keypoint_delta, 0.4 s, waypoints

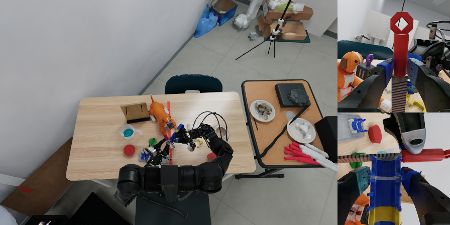R 11 1110 390, -95 25 -17, -28 -95 15, 38. L -26 1078 377, 50 -29 81, 76 -29 -58, 17. Camera 1276, -1 89 46, 100 1 0

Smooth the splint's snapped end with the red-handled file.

R511519480483456536506529533 L480494486475515522499505500
